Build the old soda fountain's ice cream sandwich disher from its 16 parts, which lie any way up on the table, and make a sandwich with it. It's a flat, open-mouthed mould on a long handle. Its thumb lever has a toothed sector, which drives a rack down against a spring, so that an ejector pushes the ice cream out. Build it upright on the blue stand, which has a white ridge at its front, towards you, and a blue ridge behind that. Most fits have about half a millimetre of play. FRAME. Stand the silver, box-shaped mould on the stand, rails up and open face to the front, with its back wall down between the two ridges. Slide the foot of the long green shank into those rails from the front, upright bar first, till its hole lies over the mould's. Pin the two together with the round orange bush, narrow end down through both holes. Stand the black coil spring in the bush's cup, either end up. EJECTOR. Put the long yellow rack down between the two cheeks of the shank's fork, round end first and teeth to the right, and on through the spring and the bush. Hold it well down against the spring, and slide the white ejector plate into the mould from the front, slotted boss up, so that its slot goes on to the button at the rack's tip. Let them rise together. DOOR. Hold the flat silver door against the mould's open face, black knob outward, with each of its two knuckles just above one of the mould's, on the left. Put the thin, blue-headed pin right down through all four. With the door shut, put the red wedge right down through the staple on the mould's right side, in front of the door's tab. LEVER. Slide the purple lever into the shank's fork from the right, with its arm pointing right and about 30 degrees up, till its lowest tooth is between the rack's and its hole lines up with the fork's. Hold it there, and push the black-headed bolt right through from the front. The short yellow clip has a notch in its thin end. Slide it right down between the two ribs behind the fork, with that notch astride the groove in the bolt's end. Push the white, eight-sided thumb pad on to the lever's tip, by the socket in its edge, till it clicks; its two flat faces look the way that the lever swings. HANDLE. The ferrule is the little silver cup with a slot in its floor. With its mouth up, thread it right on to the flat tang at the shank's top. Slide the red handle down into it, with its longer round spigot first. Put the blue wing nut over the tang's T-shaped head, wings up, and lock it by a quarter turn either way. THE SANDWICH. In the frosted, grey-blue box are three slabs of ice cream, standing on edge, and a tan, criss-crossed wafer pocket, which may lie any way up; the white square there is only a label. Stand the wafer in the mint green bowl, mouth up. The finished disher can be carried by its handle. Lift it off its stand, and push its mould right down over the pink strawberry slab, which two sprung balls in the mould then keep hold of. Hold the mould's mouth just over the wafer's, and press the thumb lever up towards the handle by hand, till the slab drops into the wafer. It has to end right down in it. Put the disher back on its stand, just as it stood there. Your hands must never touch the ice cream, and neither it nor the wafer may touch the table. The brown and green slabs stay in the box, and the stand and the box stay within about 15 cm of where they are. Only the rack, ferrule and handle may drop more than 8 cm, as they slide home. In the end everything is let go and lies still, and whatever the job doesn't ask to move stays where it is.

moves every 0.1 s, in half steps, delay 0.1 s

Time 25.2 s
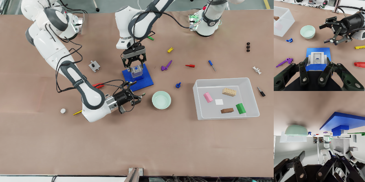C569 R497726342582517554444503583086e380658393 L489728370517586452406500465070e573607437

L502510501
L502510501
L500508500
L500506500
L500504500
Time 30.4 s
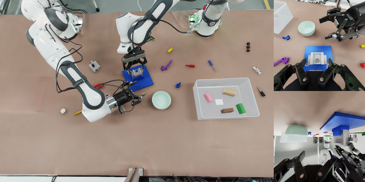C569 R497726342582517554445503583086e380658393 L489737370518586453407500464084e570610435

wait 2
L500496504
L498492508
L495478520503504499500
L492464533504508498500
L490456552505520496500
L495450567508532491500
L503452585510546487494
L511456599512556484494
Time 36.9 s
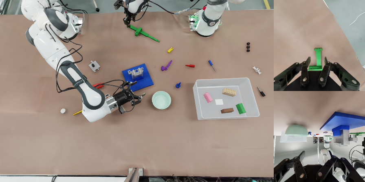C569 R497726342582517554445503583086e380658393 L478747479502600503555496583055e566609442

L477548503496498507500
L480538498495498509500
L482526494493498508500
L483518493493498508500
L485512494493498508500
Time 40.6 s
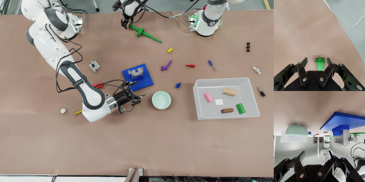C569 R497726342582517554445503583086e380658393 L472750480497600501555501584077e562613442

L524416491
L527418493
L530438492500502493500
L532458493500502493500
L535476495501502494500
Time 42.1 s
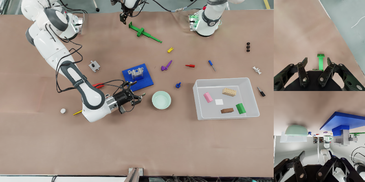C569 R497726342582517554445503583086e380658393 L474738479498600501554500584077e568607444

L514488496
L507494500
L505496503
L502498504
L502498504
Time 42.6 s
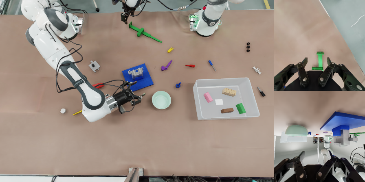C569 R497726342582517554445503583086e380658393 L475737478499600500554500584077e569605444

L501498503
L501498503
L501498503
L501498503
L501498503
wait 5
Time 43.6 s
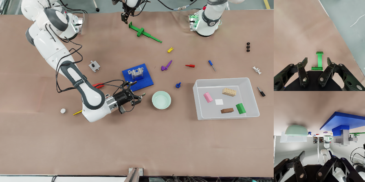C569 R497726342582517554445503583086e380658393 L475737479499600501554500584077e570605444

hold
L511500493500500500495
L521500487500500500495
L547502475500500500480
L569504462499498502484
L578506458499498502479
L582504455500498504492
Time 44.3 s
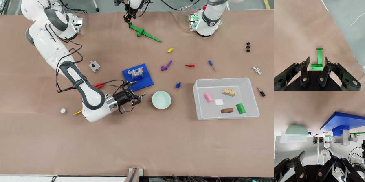C569 R497726342582517554445503583086e380658393 L483738474501600501554498584057e574603444

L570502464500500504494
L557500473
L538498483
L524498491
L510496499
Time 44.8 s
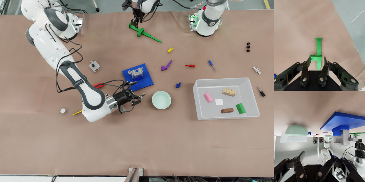C569 R497726342582517554445503583086e380658393 L494739468501600501554498584051e581598445

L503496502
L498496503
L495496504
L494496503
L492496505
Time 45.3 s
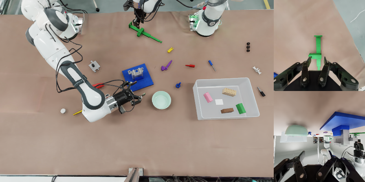C569 R497726342582517554445503583086e380658393 L495739468501600501554499584051e583597446

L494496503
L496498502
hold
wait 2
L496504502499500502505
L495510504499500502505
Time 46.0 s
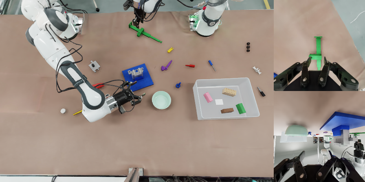C569 R497726342582517554445503583086e380658393 L494738468499600501554499584051e582597446

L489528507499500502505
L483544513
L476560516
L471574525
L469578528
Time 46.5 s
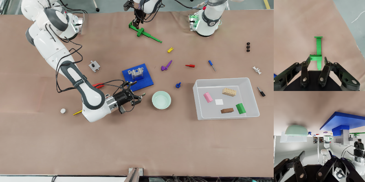C569 R497726342582517554445503583086e380658393 L494742469498600499554502584056e580598446

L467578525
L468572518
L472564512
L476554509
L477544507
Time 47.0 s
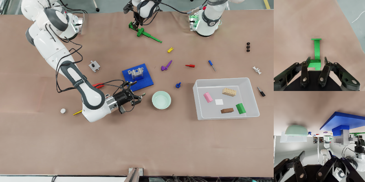C569 R497726342582517554445503583086e380658393 L492750471499600501555500584056e574602444

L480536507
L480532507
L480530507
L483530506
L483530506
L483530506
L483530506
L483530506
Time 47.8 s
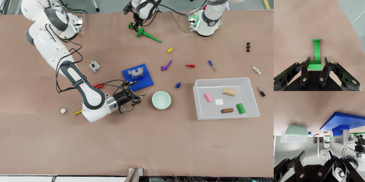C569 R497726342582517554445503583086e380658393 L492751471498600501554500584056e572604443

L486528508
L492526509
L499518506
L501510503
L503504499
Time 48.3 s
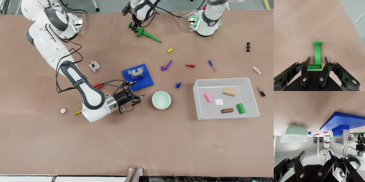C569 R497726342582517554445503583086e380658393 L489754472498600502554500584056e569607442

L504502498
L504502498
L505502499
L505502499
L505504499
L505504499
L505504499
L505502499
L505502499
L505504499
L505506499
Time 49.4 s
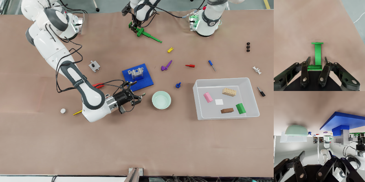C569 R497726342582517554445503583086e380658393 L489754472498600501554500584056e569607441

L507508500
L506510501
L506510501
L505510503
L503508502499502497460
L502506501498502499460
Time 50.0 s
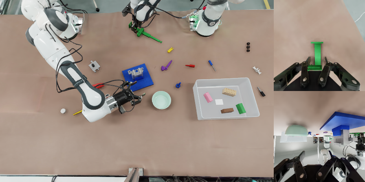C569 R497726342582517554445503583086e380658393 L490755472499600501554500584055e569607441

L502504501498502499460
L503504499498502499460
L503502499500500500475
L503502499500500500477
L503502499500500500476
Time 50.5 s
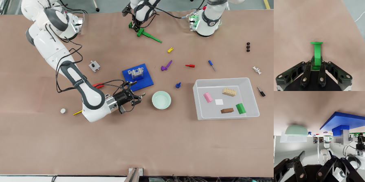C569 R497726342582517554445503583086e380658392 L490755472498600501554500584024e569608441

L503502499500500500476
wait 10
L504502500
L504502500
L504502500
L504502500
L504502500
L504502500
L504502500
R496500500507502504500 L504496500
R492500502512506507500 L504492500
R485500503526512515500 L504474498499502497490
R477496503535518523500 L504458493
R472492500544526528500 L506444482495506492490
R469486501549530531500 L507436469490510489490
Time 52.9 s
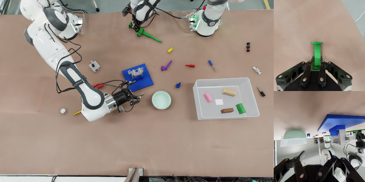C569 R494728343583517553449488585086e378655393 L490754471499600501555500584024e569607441

R466486503554536534500 L507436453483516485490
R462486505558538536500 L505436440478518482490
R460488509559540537500 L504438435476520481490
R459490511559542537500 L504442435476520481490
R458490512562546537500 L501446436476520481490
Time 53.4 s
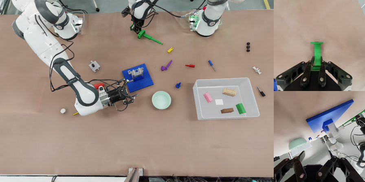C569 R488728344589519542472451583086e374642394 L493750461509599490563502578024e571606441

R458492512564548538500 L502448434474520480490
R455492513567552537500 L499450430473520482490
R452492514568556538500 L496452428471522483490
R455492513562554532500 L494454427471522483490
R459490515557550529500 L493454429472522481490
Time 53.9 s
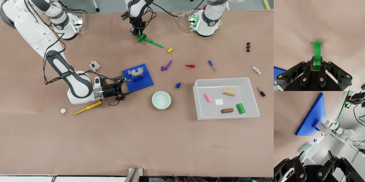C569 R481729345594526523507420560086e370629399 L496748448519595475570504571024e570606442

R465490512547540523500 L492456430474520480490
R473490510538534518500 L490456429474520480490
R481488505528528512500 L489460428474518480490
R487490502523524509500 L488462430474518478490
R491490499518518506500 L487464432474518478490
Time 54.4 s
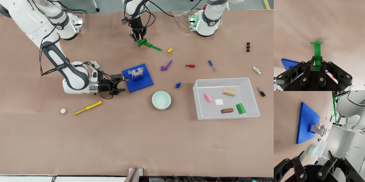C569 R477729347594532513525412540086e369620404 L498745433526587458578507563024e568607443

R495490497514514504500 L485464431474518478490
R498488496511512502500 L482462432472516477490
R500488496508512502500 L483460430473516475490
R501488494506510501500 L479456430471516474490
R503486495506510501500 L479452430470516476490
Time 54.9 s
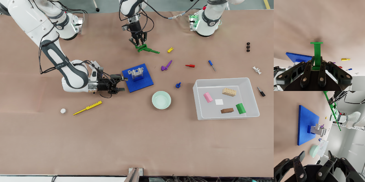C569 R476729347594533512527411537086e369619405 L499742418532574441584507554024e564611443

R503486495506510501500 L475448427469514475490
R503486495506510501500 L475444425467514474490
R503486495506508501500 L470436420462514470490
R503486495506508501500 L466430415458514468490
R503486495506508501500 L457418415452514467490
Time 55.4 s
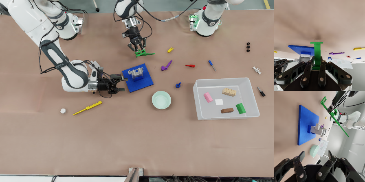C569 R476729347594533512527411536086e369618405 L497737401535554424589505545024e558617445

R503486495506508501500 L452410416449512465490
R502486497506508501500 L446404426444510465490
R504488498504508500500 L441400438443508467490
R503492499503506499500 L443406455447504471490
R500496500 L447410469454502475490
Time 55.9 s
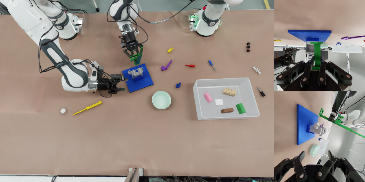C569 R476728346594534510528411534086e369618406 L490725385534519408594503535024e550626448

L459424478467500481490
L471434483476498486490
R499496497 L482444487486496489490
R501496498 L490448489491494492490
R501496498 L493452496493494491490
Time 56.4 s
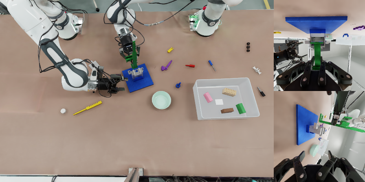C569 R476728346594533509529410533086e369617406 L487721379533504406594502533024e546632450

L492454502495494492490
L491456507497496494490
L489458510497496494490
L489458510497496494490
L489458510497496494490
L489458510497496494490
L489458510497496494490
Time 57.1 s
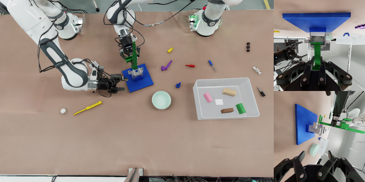C569 R476727346594533509529410533086e368617406 L487720378534502406594502534024e545633450

L491464511497496494490
L495474509
L500486507
L505494503
L508496502
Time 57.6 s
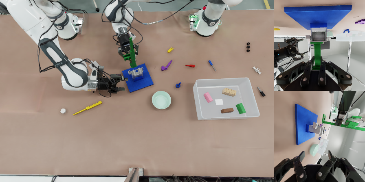C569 R476727346594533509529410533086e368617406 L485716379534500406594500534024e545633451

L506496501
L506498501
L505498503
L505498503
L504498505
L504498505
L505498503
L505498503
L505498503
L505500503
L506498501
L507498500
L508498498
L509498496
L510498494
L510498494
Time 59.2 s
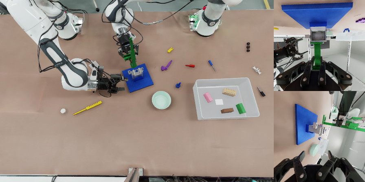C569 R476727346594533509529410533086e368617406 L485715379535499406594500535024e545633451

L511498493
L511498493
L511498493
L510498494
L510500494
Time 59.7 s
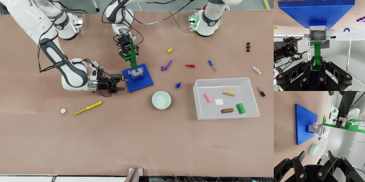C569 R476727346594533509529410533086e368617406 L486715378535498406594500535024e545632451

L509500496
L509500496
L508500498
L508500498
L508502498
L508504498
L510506499
L510506499
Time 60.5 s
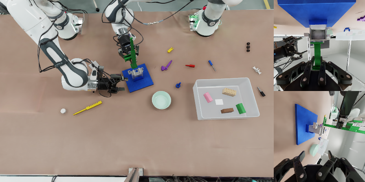C569 R476727346594533509529410533086e368617406 L486714377535499406594500535024e546632451

L509508501
L507506500
L507506500
L507506500
L507506500
L507506500
L507506500
L504504500
hold
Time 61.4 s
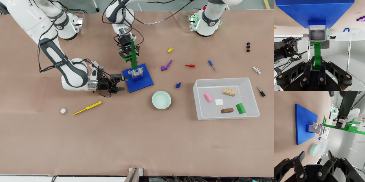C569 R476727346594533509529410533086e368617406 L487714377535500406594499535024e546631450

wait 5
L500502500
L502500497
L503500495
L504500493
L504500493
L501500494
L500500496
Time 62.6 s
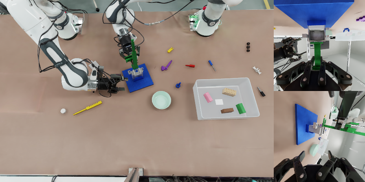C569 R476727346594533509529410533086e368617406 L488715376536500407593499536024e546631450

hold
hold
hold
hold
hold
hold
L499498497
hold
hold
hold
hold
hold
L499500497
hold
hold
L498498496
L498498496
L498498496
L497498498
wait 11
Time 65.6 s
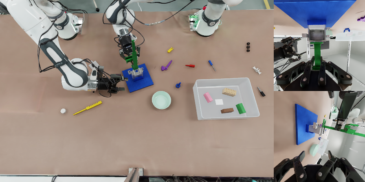C569 R476727346594533509529410533086e368617406 L488715375535500406594500535024e547631449

L501500498
L502502497
L503502495
L503502495
L503502495
L503500495
L502500497
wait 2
L503500495
L502500492
L505500487
L507500483
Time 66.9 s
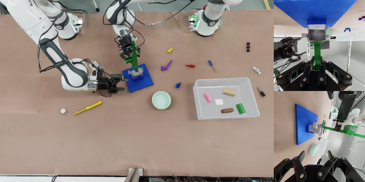C569 R476727346594533509529410533086e368617406 L488715374535500406594500535024e547631449

L509500480
L509500477
L509500477
L509500477
L509500480
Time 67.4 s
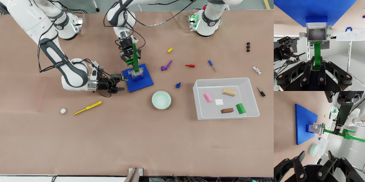C569 R476727346594533509529410533086e368617406 L490715370535500406594500535024e547630448

L508500482
L506500485
L505500487
L503500490
L504500493
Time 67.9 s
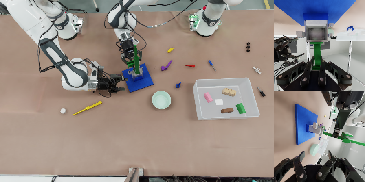C569 R476727346594533509529410533086e368617406 L491715367535500406594500535024e548630446

L503500495
L502500497
hold
hold
L501500498500498500514
L501500498500500500514
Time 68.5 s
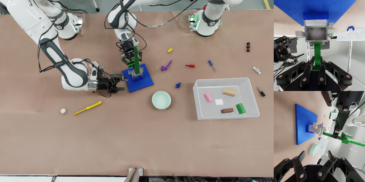C569 R476727346594533509529410533086e368617406 L491715367535500406594500535024e548629446

L501500498500500500514
L500500500500500500509
L501504503
L501506503
L501508503
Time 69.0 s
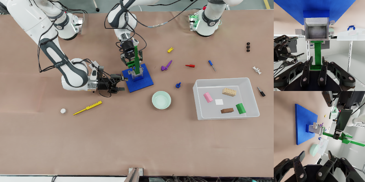C569 R476727346594533509529410533086e368617406 L491714366535500406594500535038e548629446

L501508503
L501508503
L501506503
L499506502
L499504502
L499504502
L499504502
L499504502
L499504502
L499504502
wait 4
R491502504495494501500 L498502503
R482502508489490503500 L499502506
R461504514477480503500 L495502513
R443506522469472505500 L493502519
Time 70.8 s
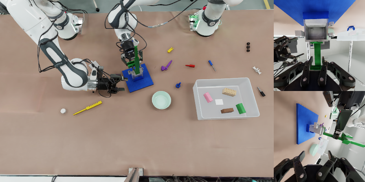C569 R475728346594534509528412538086e368617406 L491714367535500406594499535038e548629446

R432504529466466506495 L491502523
R425502533464462506495 L493500524
R426500535466462506493 L497498521
R430500536466462506500 L499498518
R427502538464458506494 L501498514
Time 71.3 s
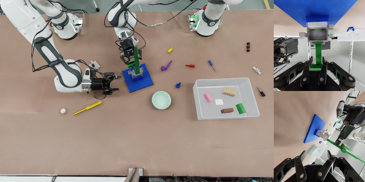C569 R463729349590539518520424562079e365615407 L489715369533501406594500533038e548629447

R421504539462454505500 L505498512498494499500
R404506545456446504491 L506498510498494499500
R387506550450438506495 L506498510498494499500
R371508554447430504490 L507498509498494499500
R363506556445424503495 L507498509498494499500
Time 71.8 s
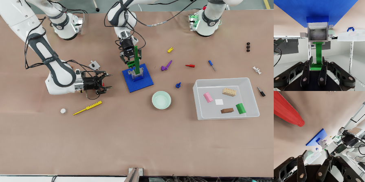C569 R447731356581548533497447585069e361611410 L489715370533501406594500533038e548629447

R365506555450424503490 L507498509498494499500
R372506552454426503495 L507498509498494499500
R380506550461430503491 L507498509498494499500
R387506547467434501500 L504498509498494499500
R390506545471436502492 L504502509
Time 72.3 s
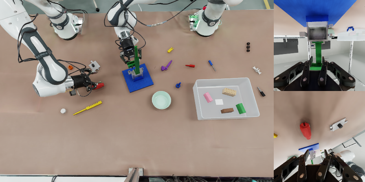C569 R426733364564560548458475587055e358608413 L489714370534500406594499534038e548629447

R390506542474438501500 L501502505
R385506541477436500495 L501504503
R381504541477432500500 L500504500
R369506546479426499500 L500504500
R358506549480420498500 L500504500
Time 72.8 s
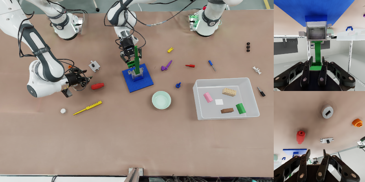C569 R407735371544567559425491566050e356606415 L489714371534500406594499534038e548629448

R348506550483414497500 L500504500
R342504551488412497500 L500506500
R353502546492420498500 L498504499
R366500542497428498500 L497504498
R391498531500444500500 L497502498
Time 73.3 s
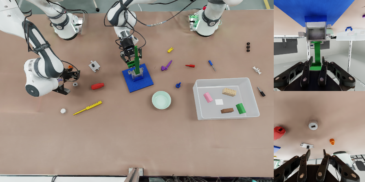C569 R383738380515571569402501521050e355605416 L490714371535500406594499535038e548629448

R411494524501456503500
R431492515500466504500
R441490509500474504500
R450490506500480507500
R456490504500484507500
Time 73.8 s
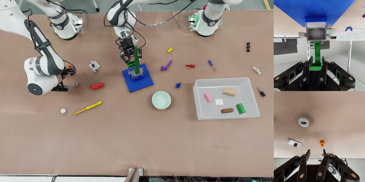C569 R374739383504571570400504502050e355604417 L490714371535500406594500535038e548630448

R462490501500488507500
R465490500500492507500
R468488500499492509500
R469488498499492509500
R469488498499492509500
